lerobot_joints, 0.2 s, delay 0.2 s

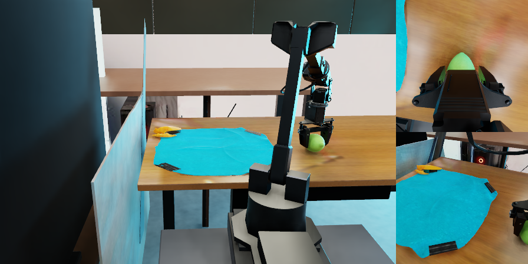R joints -28 15 10 2 63 -47, 306 -160 23, 0 0 -100, 33 -95 0, 55. Camera -554 138 358, 94 1 -34, 1 -100 0
{"j1.pos": -27.9, "j2.pos": 14.8, "j3.pos": 9.9, "j4.pos": 1.6, "j5.pos": 62.9, "j6.pos": -47.4, "grip.pos": 98}

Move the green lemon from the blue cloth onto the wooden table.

{"j1.pos": -27.9, "j2.pos": 10.8, "j3.pos": 6.3, "j4.pos": 1.6, "j5.pos": 70.4, "j6.pos": -47.3, "grip.pos": 100}
